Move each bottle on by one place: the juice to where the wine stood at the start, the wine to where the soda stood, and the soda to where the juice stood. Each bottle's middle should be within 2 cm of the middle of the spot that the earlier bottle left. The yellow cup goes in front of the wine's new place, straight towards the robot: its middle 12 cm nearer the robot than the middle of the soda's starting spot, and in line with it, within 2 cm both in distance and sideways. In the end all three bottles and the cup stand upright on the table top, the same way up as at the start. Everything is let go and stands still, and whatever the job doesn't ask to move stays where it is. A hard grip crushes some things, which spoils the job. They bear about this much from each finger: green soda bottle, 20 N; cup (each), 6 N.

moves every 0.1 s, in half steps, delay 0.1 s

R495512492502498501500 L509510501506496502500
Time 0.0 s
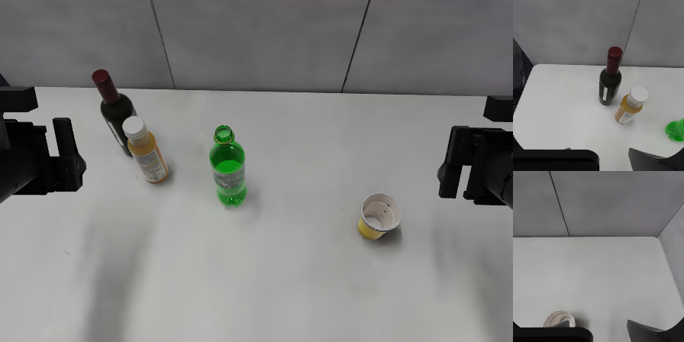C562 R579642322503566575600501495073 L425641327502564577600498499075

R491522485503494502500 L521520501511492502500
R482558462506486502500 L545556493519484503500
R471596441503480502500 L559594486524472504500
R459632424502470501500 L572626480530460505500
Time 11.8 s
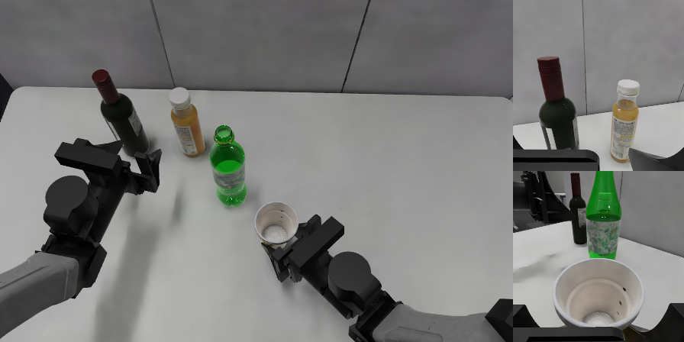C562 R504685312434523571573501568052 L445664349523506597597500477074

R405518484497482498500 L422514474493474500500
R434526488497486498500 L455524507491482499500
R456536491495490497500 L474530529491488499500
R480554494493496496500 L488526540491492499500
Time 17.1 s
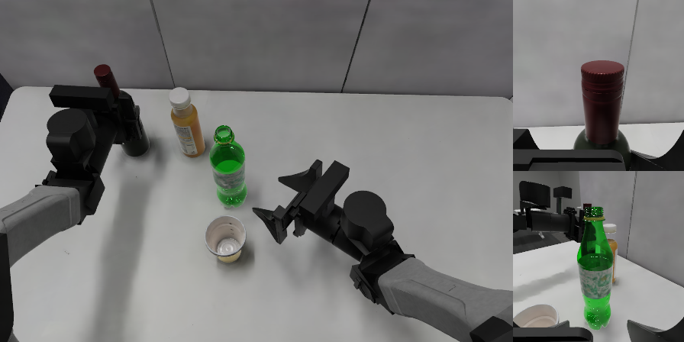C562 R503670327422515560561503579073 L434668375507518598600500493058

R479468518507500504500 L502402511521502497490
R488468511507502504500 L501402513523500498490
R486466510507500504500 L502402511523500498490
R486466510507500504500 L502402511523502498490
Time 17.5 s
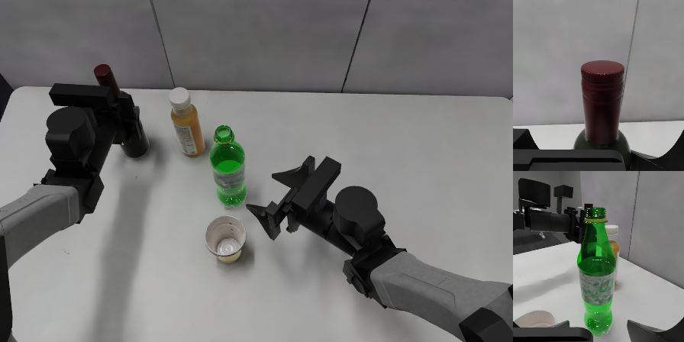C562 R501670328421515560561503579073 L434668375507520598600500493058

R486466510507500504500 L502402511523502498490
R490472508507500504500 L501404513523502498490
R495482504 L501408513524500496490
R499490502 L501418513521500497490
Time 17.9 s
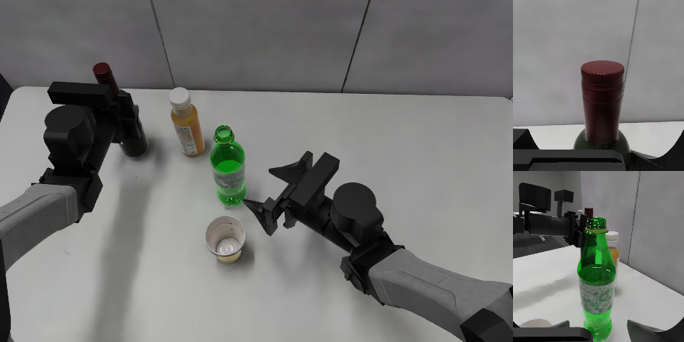C562 R500667329421513560561502579073 L434665375507519598600500492058

R497490501 L500444507516500498490
R497490501 L501476506507500500490
R500492500 L500506500
R500492500 L500518500
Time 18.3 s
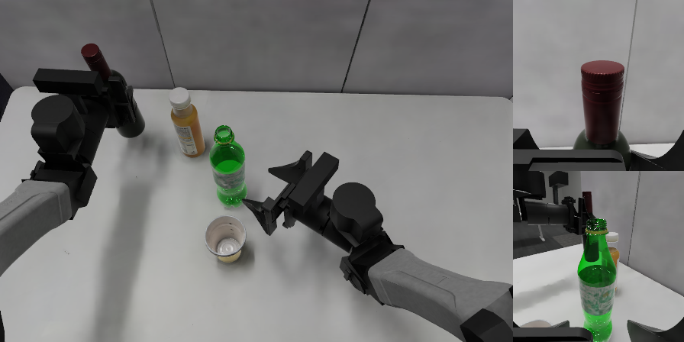C562 R499667329421512560561502579073 L434654376508509599600499492058

R500494500 L500518500
R500494500 L500518500
R500496500 L500518500
R500496500 L500518500
R500496500 L500516500
L500516500
L500516500
L500516500
L500516500
L500516500
L501514498
L501510498
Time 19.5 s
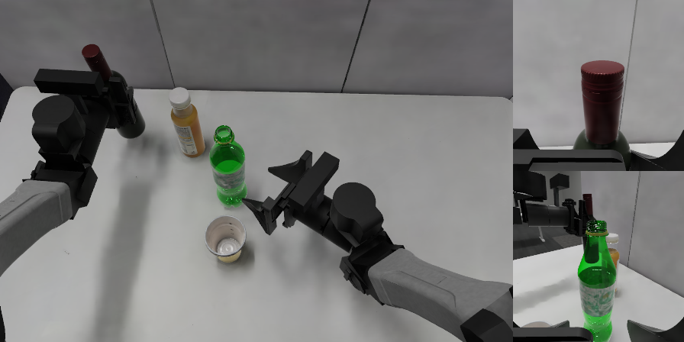C562 R499667329421512560561502579073 L434655377508509599600499492058

L499506497
L499506497
L499506497
R490500508 L499506497
R479498515 L499506497
R457502530 L499506497
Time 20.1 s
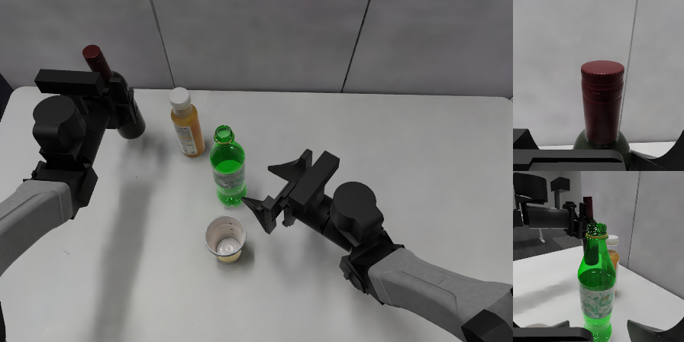C562 R499666330421511561561502579073 L434655377508510599600499492058

R442518539495500497500 L499506497
R439540544490502494500 L499506497
R442546546490502494500 L499504497
R451542542492504495500
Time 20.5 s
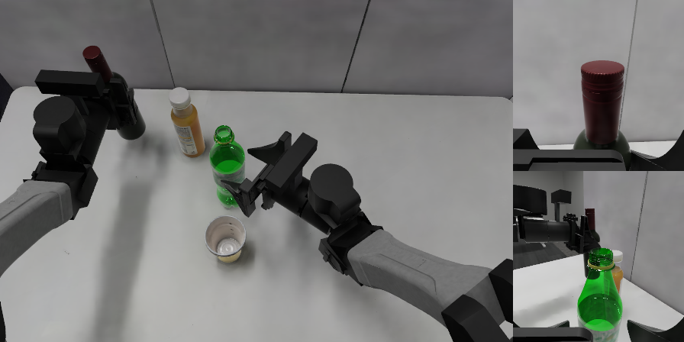C562 R489661336420507560560500580073 L434656376508510599600499492058

R457540537492504495500
R467542529492502495500
R474544521492502495500
R487546513490502494482
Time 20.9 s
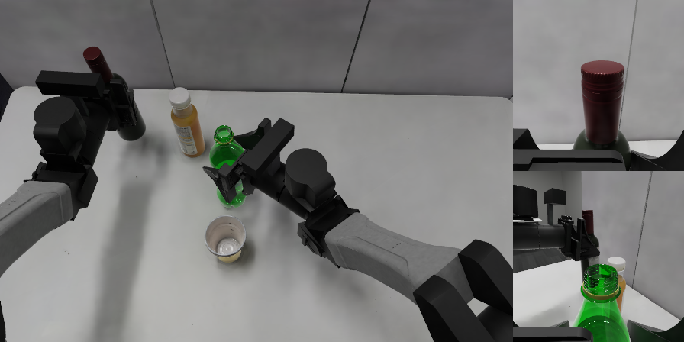C562 R482660342421507560561500580073 L434656376508510599600499492058

R494548506490502494482
R496546502492500495495
R496548502492500495500
R496548502492500495500
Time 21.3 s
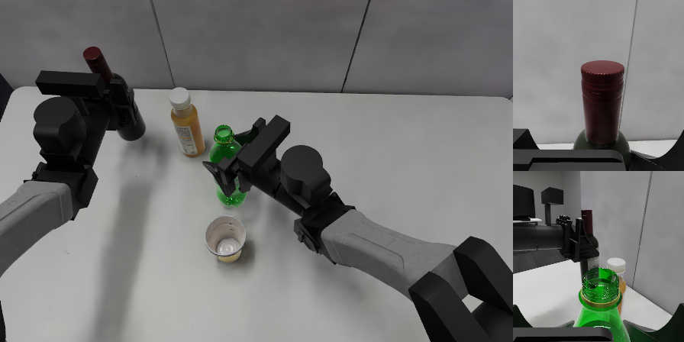C562 R481660343421507561561501579060 L434656376508510599600499492058

R496548502492500495500
R499548502493500493506
R501546498491500492500
R504536498491500492500
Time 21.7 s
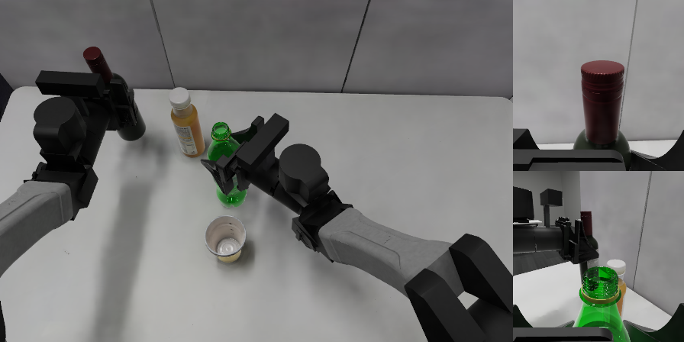C562 R480660344421506561561501579060 L434656376508510599600499492058

R505526496491500492500
R505506496493500493500
R506484494494500494500
R507474493496500495500
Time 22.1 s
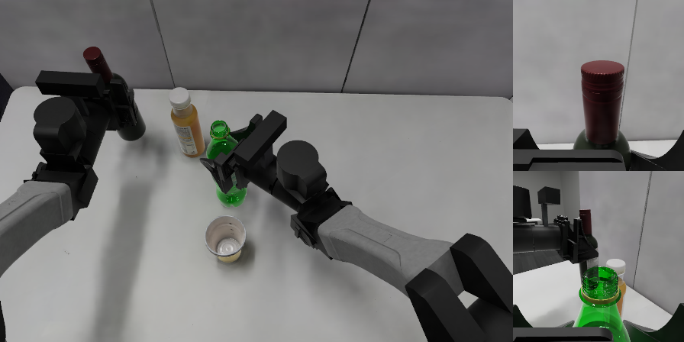C562 R480660345421509561561502579060 L434656376508510599600499492058

R507466493
R504466493
R504466493
R504464493
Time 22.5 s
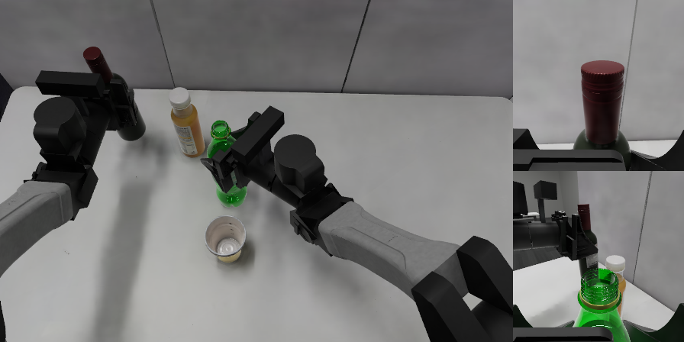C562 R480660345422513561561503579060 L434656376508510599600499492058

R504464493
R504464493
R504466493
R503466495505500503500
R502466497505500503500
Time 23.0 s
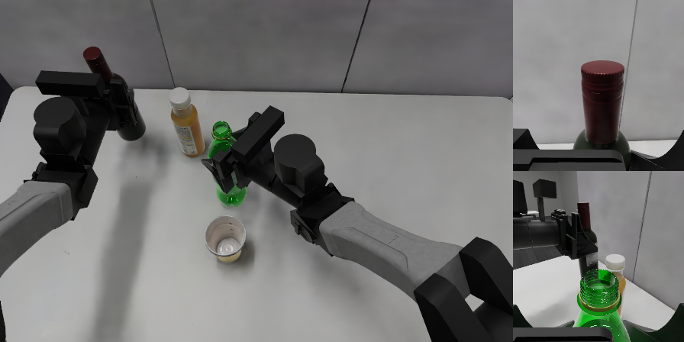C562 R481661344422515561562503579060 L434656376508510599600499492058

R502466497507500504500
R499466497507500504500
R499468497507500504500
R498470499507500504500
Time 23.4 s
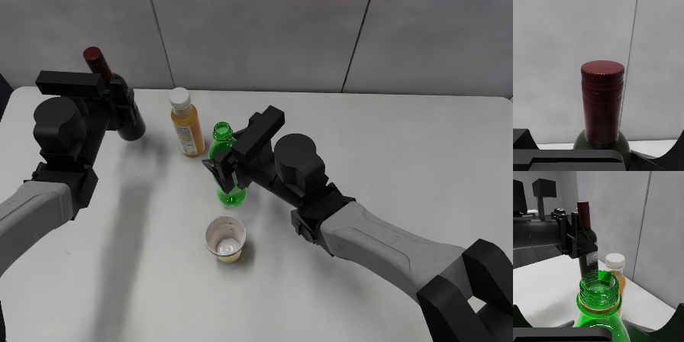C562 R481660344422516561562503579060 L434656376508510599600499492058

R500476500505500503500
R500486500
R499494502
hold
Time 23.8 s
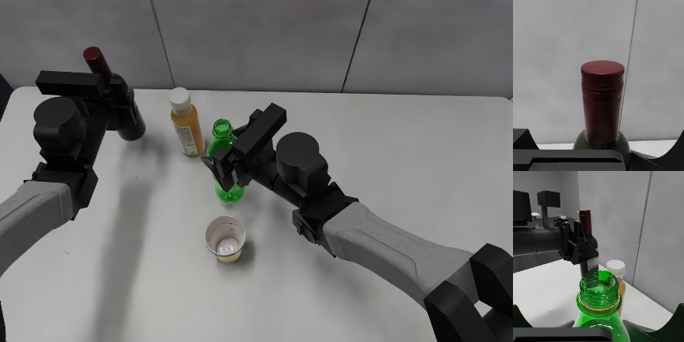C562 R481657343422513561561503579060 L434656376508510599600499492058

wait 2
R499490502
R502480501 L500500500
R509472497 L506500490500504500490
R516466494503504502500 L516500479500506500490
R539468484505510503500 L536500452501514498490
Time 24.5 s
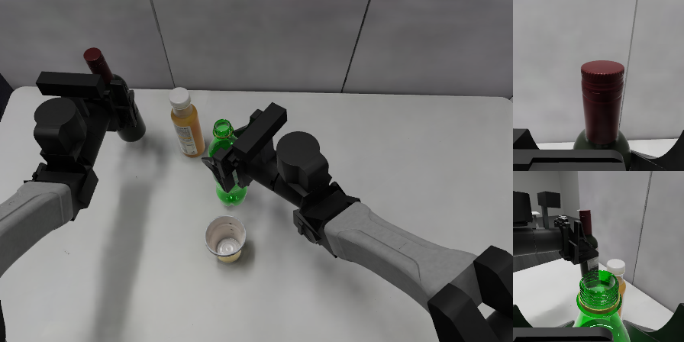C562 R481656343422514561561503579060 L434658376508512599600499492058

R561484472502516501500 L554486430504522498490
R588502459498524499500 L586470410508532498490
R606512457497530498500 L613462402511540498490
R619510453497534498500 L634466403511546498490
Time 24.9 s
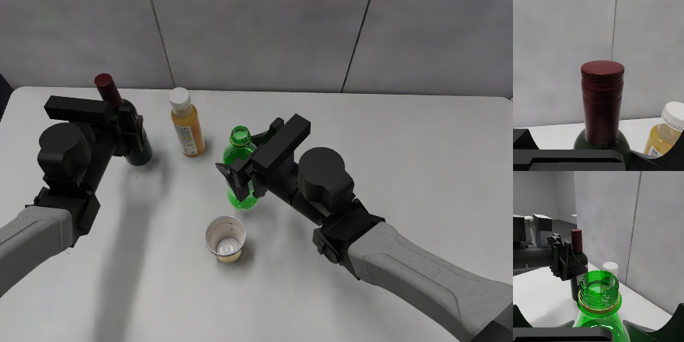C562 R488651337425511565565501576060 L438662366513516598599499487058

R624506456497536501500 L642478408506546499490
R614504467499536502500 L647490423503544499490
R604510474497534501500 L648496433503542499490
R578518486496526500500 L638500448502536501490
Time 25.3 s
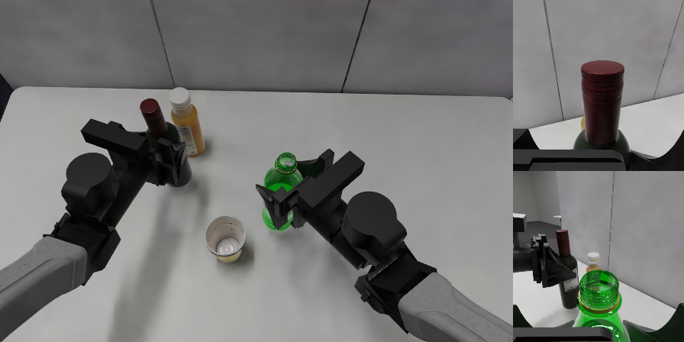C562 R507649325436509576577500564060 L465659349540512591592498460058

R559524493492520497500 L626502460502532501490
R536526504492514497500 L597504479503524499490
R522528507492510497500 L574510495502518501490
R515528510491508499500 L548524507502510501490
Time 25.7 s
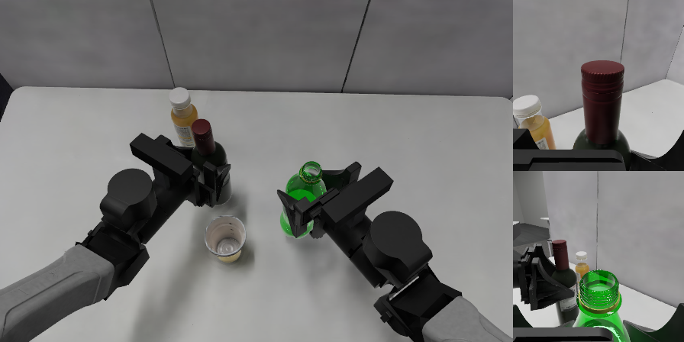C562 R514649322442509581581500558060 L483660340554512583584498445058

R513526509491506499500 L532528513503506499490
R512524508492506497500 L522526514506502499490
R512524508492504497500 L515532510
R510522506494504498500 L513532509
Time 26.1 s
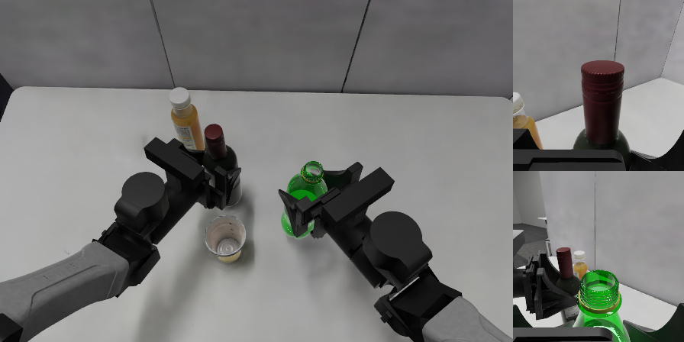C562 R515649323444509582582501557060 L488664341558510581582498442058

R506520506494502498500 L513532509
R501516503 L512526508
R498512503 L512516508
R498510503 L510508506
